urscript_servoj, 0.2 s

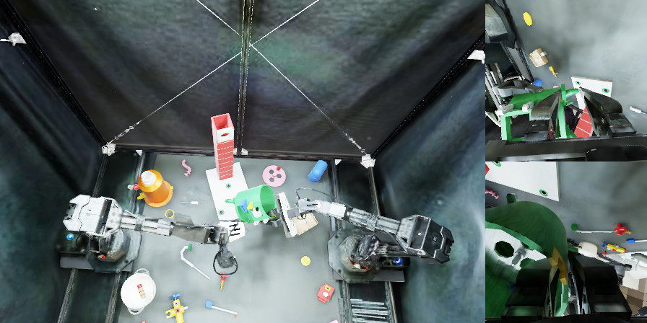R joints -28 -18 48 71 28 68, 83 -93 176, -8 79 -60, -89 -33 -32, 4. L joints -1 7 14 27 38 62, 55 -19 152, 26 -51 -82, -7 84 -54, 35. Camera -207 7 1226, 44 -2 -90, 4 -100 4
servoj([-0.4914, -0.3087, 0.8446, 1.2352, 0.4868, 1.1790]) # right
rq_move(241) # right
servoj([-0.0257, 0.1251, 0.2520, 0.4654, 0.6717, 1.0893]) # left
rq_move(112) # left

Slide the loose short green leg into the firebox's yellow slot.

servoj([-0.4923, -0.3112, 0.8418, 1.2356, 0.4827, 1.1841]) # right
rq_move(255) # right
servoj([-0.0245, 0.1218, 0.2518, 0.4667, 0.6722, 1.0967]) # left
rq_move(255) # left
